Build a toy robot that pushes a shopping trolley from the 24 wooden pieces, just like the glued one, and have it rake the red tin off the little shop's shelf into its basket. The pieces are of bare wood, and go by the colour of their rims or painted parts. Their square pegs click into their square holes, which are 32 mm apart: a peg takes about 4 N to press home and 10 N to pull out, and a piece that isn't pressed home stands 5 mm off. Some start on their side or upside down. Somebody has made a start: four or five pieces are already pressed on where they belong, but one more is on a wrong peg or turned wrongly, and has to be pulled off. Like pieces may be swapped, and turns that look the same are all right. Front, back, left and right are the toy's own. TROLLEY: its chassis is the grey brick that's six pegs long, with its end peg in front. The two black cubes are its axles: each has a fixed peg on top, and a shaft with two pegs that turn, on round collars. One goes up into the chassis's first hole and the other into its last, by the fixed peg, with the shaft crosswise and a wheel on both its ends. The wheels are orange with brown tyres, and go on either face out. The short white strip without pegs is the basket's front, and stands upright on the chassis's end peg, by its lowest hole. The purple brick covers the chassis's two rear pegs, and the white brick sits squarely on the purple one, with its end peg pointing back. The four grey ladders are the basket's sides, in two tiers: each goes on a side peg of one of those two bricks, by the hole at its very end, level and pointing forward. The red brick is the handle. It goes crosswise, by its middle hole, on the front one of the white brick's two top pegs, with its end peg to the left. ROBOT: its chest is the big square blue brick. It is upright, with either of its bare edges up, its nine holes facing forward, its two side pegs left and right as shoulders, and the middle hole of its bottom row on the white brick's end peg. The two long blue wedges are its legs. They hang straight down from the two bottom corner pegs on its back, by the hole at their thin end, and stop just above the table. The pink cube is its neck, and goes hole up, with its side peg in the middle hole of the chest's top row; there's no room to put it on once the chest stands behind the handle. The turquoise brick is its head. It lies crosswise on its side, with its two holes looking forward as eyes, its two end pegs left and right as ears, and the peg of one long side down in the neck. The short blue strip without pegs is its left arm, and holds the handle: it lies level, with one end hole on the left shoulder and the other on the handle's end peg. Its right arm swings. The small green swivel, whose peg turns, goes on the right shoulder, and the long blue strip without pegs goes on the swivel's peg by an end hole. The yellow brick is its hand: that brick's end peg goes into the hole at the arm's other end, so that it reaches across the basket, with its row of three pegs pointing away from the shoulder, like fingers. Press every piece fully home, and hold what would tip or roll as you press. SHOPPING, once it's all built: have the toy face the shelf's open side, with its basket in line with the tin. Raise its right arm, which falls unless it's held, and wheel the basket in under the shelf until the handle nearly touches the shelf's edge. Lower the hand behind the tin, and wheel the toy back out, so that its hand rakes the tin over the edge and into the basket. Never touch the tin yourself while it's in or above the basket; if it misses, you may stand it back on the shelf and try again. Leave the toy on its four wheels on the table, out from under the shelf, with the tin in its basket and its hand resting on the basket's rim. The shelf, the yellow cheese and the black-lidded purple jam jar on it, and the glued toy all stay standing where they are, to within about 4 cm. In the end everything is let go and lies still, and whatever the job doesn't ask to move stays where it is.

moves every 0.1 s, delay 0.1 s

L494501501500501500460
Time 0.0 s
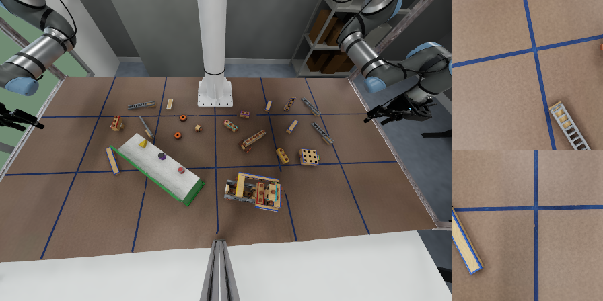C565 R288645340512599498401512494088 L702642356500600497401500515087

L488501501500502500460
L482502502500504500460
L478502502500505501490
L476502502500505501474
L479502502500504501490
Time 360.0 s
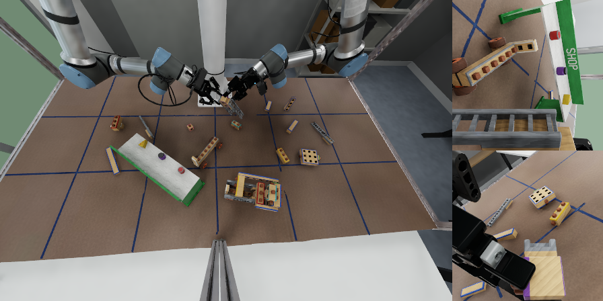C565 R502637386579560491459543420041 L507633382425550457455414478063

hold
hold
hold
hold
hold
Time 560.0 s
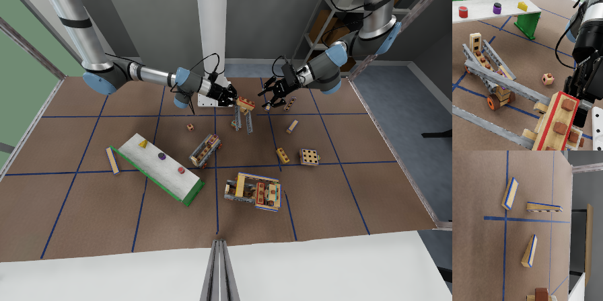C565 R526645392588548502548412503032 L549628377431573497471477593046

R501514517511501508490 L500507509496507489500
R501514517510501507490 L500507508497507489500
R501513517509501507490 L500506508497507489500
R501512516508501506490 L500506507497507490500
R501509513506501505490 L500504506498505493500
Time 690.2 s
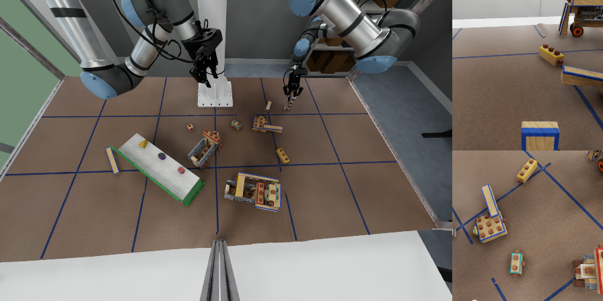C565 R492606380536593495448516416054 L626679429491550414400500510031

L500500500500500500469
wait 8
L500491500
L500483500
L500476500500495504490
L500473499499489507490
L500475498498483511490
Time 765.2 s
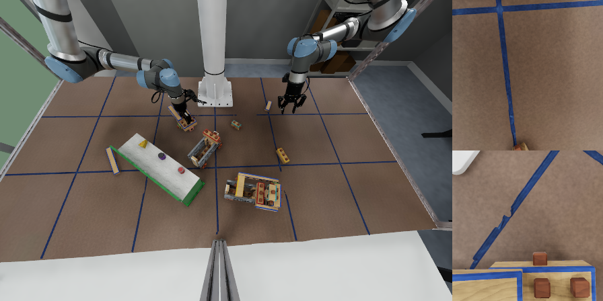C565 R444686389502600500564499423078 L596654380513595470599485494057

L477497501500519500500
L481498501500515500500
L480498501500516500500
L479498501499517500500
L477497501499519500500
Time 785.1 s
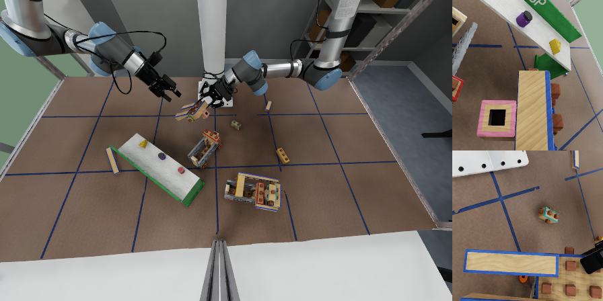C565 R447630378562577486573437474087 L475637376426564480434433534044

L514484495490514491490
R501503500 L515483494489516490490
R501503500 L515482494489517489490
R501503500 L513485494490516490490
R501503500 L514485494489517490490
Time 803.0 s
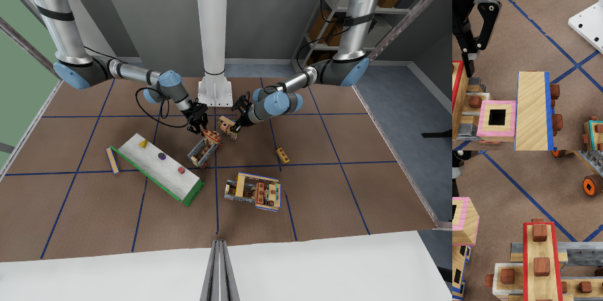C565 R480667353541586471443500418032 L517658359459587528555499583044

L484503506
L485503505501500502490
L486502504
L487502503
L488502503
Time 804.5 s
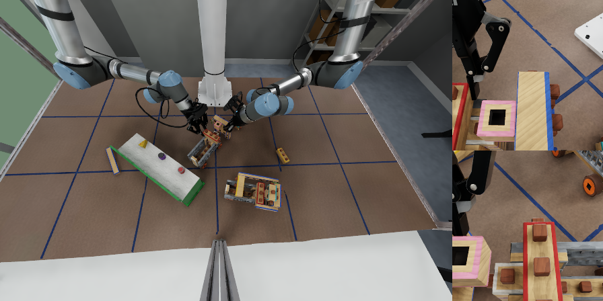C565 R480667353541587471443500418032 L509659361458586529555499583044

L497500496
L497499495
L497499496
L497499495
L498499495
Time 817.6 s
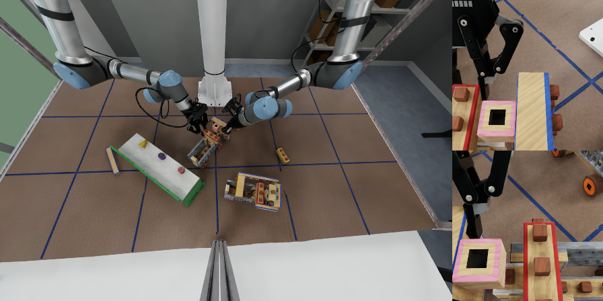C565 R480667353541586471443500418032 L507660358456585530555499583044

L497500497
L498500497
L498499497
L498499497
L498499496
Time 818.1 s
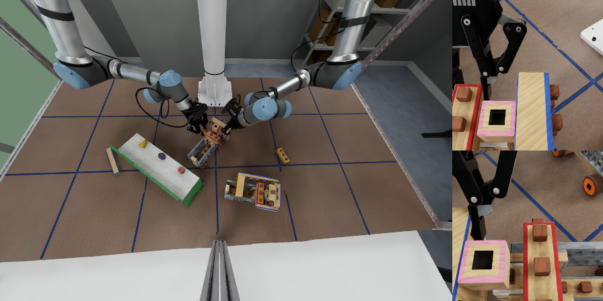C565 R480667353541586471443500418032 L506660358456585530555499583044

L498499497
L499498497
L499498498
L500500500
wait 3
L501500501
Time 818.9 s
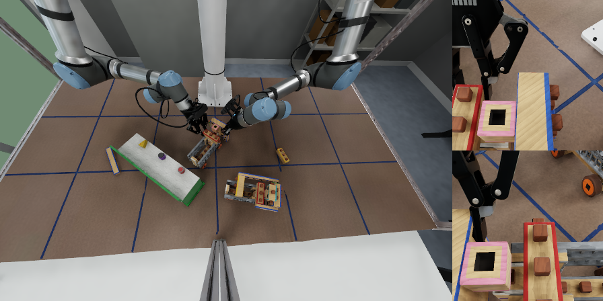C565 R480667352541586471443500418032 L505660357456585530555499583044

hold
L502500502
L502500502
L501499502
hold
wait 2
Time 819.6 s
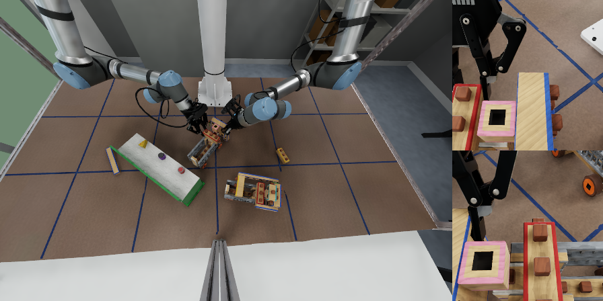C565 R480667353541586471443500418032 L506660358456585530555499583044

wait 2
L501500500
L501499500
L502499500501500501490
L502498500
L503498499
L503497499
L503498499
L502499499
L501499499
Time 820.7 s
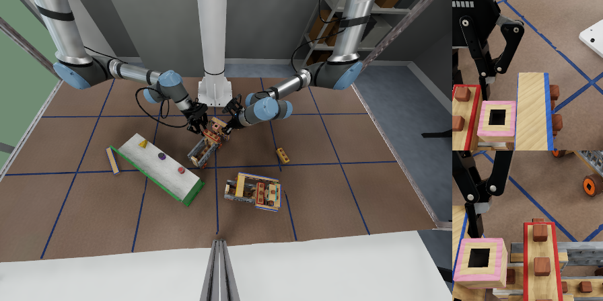C565 R480667353541586471443500418032 L507659358456584530555499583044

L500499498
L499499497
L498499497
L498500497
L497499497
L497499497
L497499496
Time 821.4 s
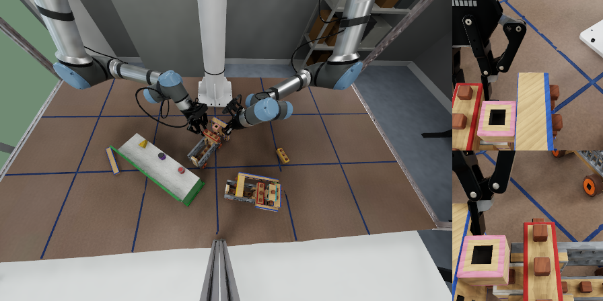C565 R480667353541586471443500418032 L506659357456584531555499583044

L497499497
L498500498
L498500498
L499500498
L499499498
L499499498
L499499498
L499499498
L499499499
L500499500
hold
L500499501
L501499502
L501500502
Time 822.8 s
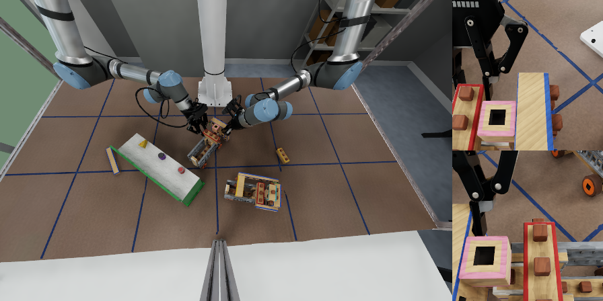C565 R480667353541586471443500418032 L506659357455584531556499583044

L502500502
L502500502
L501500502
L501501502
hold
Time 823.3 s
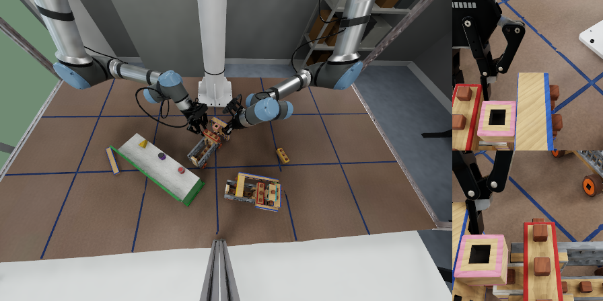C565 R480667353541586471443500418032 L507659358455584531556499583044

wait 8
L499499500
hold
hold
L498499499
L498499498
L498500497
L498500497
L499501496
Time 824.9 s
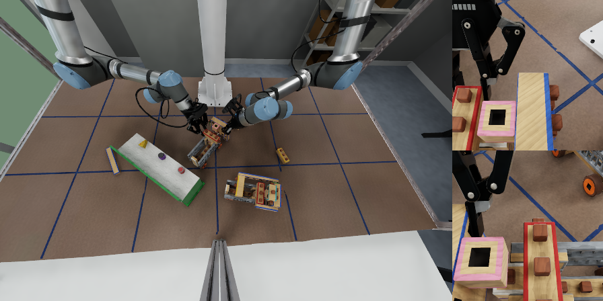C565 R480667353541586471443500418032 L506659358455584530556499583044

L499501496
L499501496
L499500497
L500500497
L500499498
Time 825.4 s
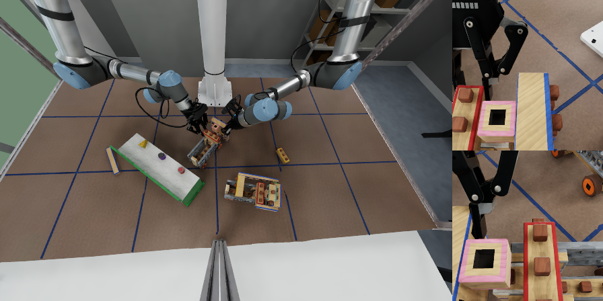C565 R480667352541586471443500418032 L506659357456584531556499583044

L500499498
L500499498
L501499498
L501499498
L501499498
L501499499
L502499500
L502499500
L502499501
L503500501
L503500501
L504501501
L504501502
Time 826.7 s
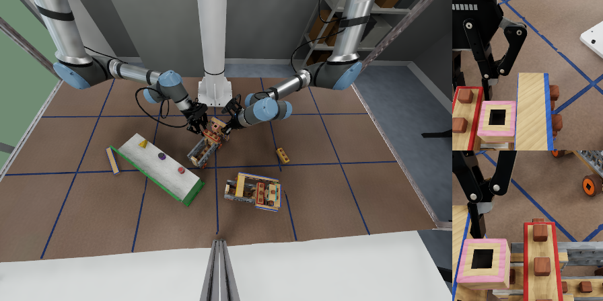C565 R480667353541586471443500418032 L506659358455584531556499583044

L503501502
L503501501
L502501501
hold
hold
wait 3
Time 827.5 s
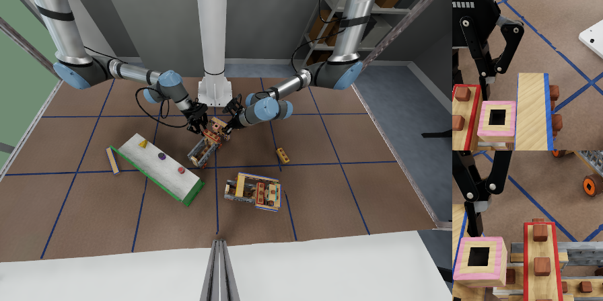C565 R480667353541586471443500418032 L507659358455584530556499583044

hold
L499499500501500501490
L498499501501501502490
L498500500
L498500500
L498499498
L497499497
L498499497
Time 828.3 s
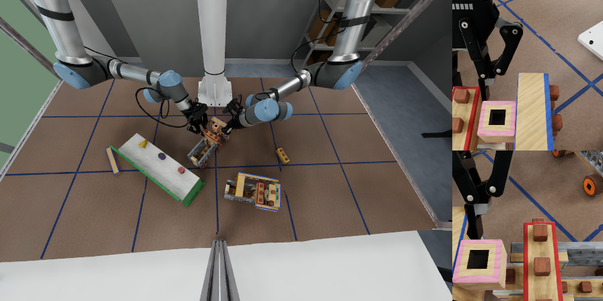C565 R480667353541586471443500418032 L506659358454583531556499583044

L498499496
L498499496
L498499496
L498498497
L499498498
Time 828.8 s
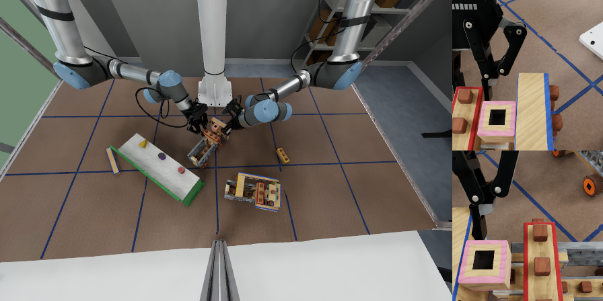C565 R480667353541586471443500418032 L506660358454583532556499583044

L499498498
L499498498
L499498498
L500499498
L500499498
L500499498
L500498499
L501498500
hold
L501498501
L502499501
L502499501
L503500501
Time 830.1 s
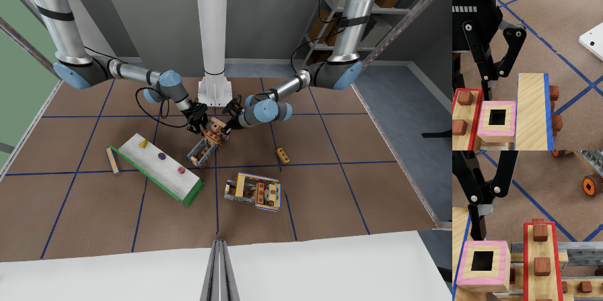C565 R480667353541586471443500418032 L506659358454583532556499583044

L503500502
L503500502
L502500501
hold
hold
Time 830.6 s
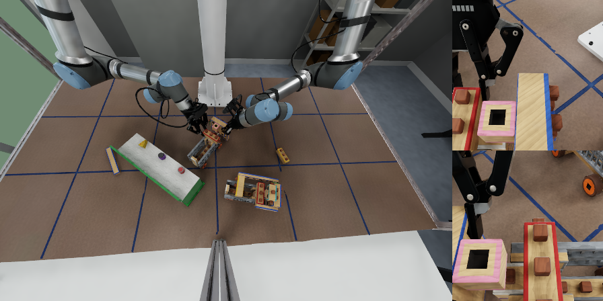C565 R480667353541586471443500418032 L506659358454583532556499583044

hold
L501499500
hold
L502499499
L502499498
L502499498
L501499498
L500499498
L500499498
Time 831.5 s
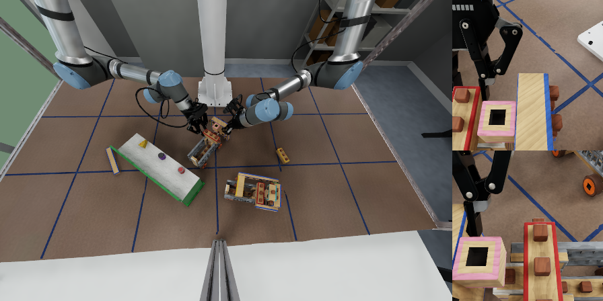C565 R480667353541586471443500418032 L507659358454583532556499583044

L499499497
L498499497
L498500497
L497500497
L497500497
L497500497
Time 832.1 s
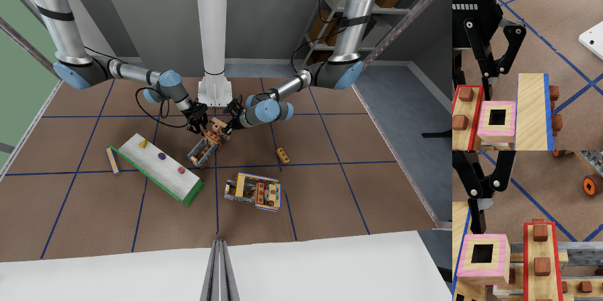C565 R480667353541586471443500418032 L506659357454583531556499583044

L498500498
L498499498
L498499499
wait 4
L499499500
L500499501
hold
L501499502
L501500503
L501500503
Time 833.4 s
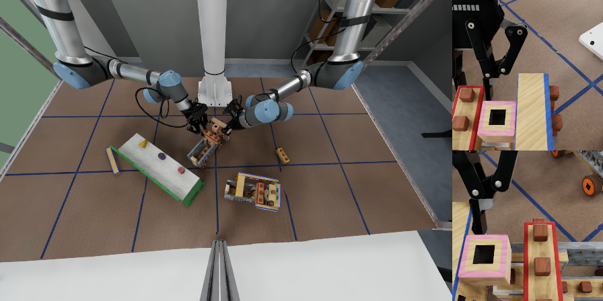C565 R480667353541586471443500418032 L506659357454583532556499583044

L502501503
L502501503
L501501503
L501501503
L500501502
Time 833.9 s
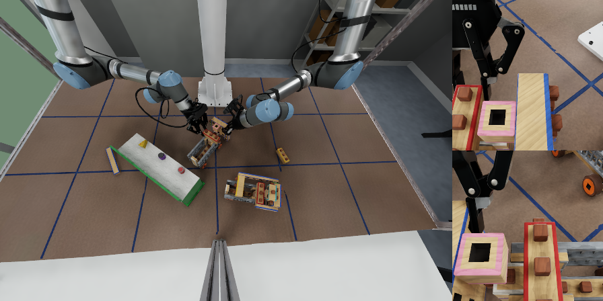C565 R480667353541586471443500418032 L507659357454583532556499583044

L500501502
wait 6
L499499500
L498499500
L498499501
L497498501
L497498501
L498498501
L498499500
L498499499
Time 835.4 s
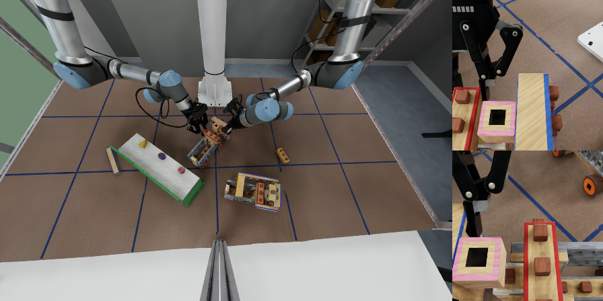C565 R480667353541586471443500418032 L506659358454583532556499583044

L498500498
L498500497
L498501497
L498501496
L499501496
L499500496
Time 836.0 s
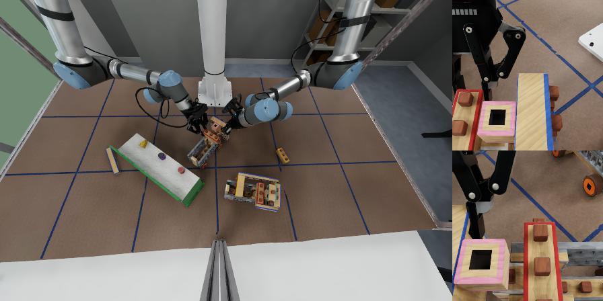C565 R480667353541586471443500418032 L505658358454583532556499583044

L499500497
L500500497
L500500498
L500500498
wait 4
L501499499
L502499500
L502499500
L503499501
L503500502
L503500502
L503500502
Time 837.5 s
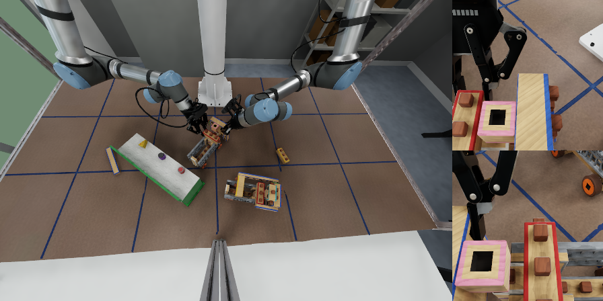C565 R480667352541586471443500418032 L505658358454583532556500583044

L503501502
L503501502
L503501502
L502501501
L502501501
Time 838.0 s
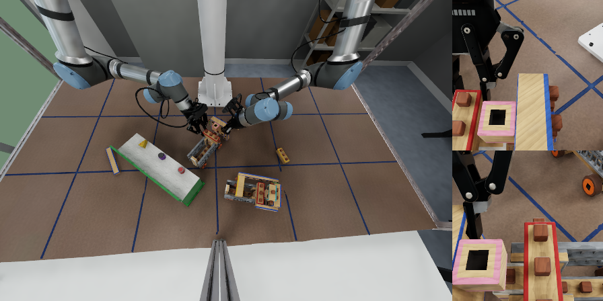C565 R480667352541587471443500418032 L506658358454583532556500583044

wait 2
L502502500
L502502499
L502502499500500501490
L501503498
L502503498501501502490
L502503498
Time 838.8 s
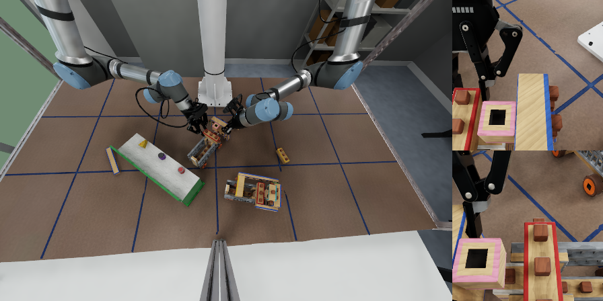C565 R480667353541586471443500418032 L506659358454583531556500583044

L501502499
L501501498
hold
L499499497
L498499497
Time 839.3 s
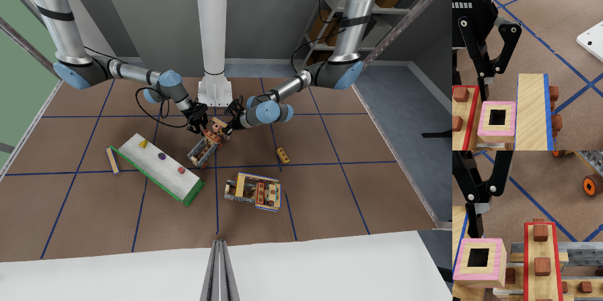C565 R480667353541586471443500418032 L507660358453582533557500582044

L498498497
L497499497
L497499497
L497499497
L497499497
